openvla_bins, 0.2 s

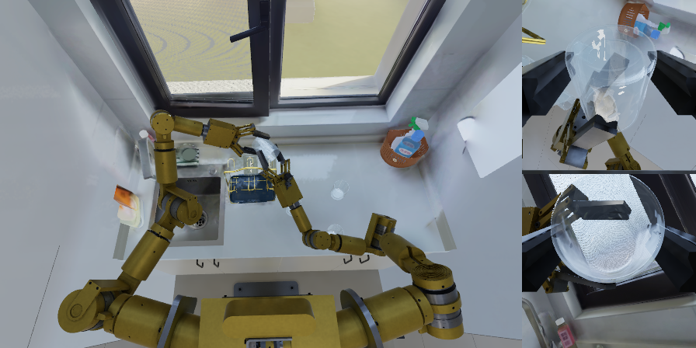R 22 -93 1001, -44 -90 1, 72 -34 61, 67. L 8 -112 1018, 87 16 46, 43 -70 -57, 66. Camera 1189, -2 -45 -89

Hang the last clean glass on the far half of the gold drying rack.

127 128 126 129 127 129 245 128 128 128 128 128 128 71
